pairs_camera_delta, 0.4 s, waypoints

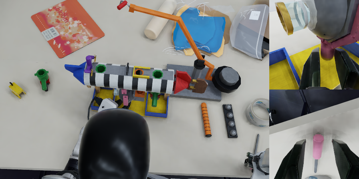R 363 233 878, 6 32 95, -93 -34 17, 35. L -26 40 957, 63 -61 48, 77 56 -31, 18. Camera 893, 0 -50 -87

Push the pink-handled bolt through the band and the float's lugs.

R: position x=+0 y=+0 z=+0 rotation rx=+0.0 ry=+0.0 rz=-0.3 grip=-14 | L: grip=-13
